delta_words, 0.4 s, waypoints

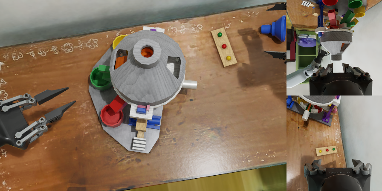R 259 711 310, -43 82 37, -3 -42 91, 87. L -151 599 138, 85 14 50, -51 0 86, 27. Camera 864, -2 97 23, 100 2 0

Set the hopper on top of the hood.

R right 106 down 78 away 44 tipaway 3 ccw 1 tipright 2 open 1 L open 1
